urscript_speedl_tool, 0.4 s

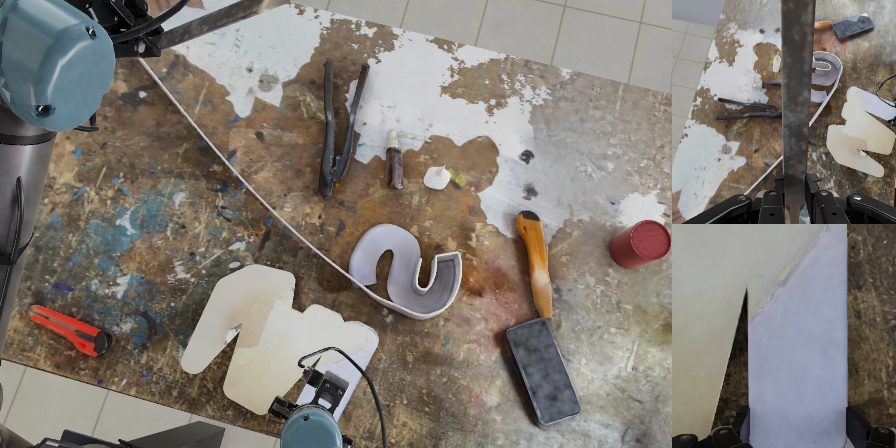R -42 1141 -71, -4 100 1, 87 4 -49, 77. L -199 614 349, 24 97 -2, -6 -1 -100, 20. Camera 1174, 0 97 23, 100 0 0

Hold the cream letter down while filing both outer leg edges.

speedl(in_tool([0.028, -0.045, -0.187, 0.64, -0.06, 0.02]), a=5) # right
rq_move(146) # right
speedl(in_tool([0.000, 0.000, 0.000, 0.00, 0.00, 0.00]), a=5) # left
rq_move(254) # left
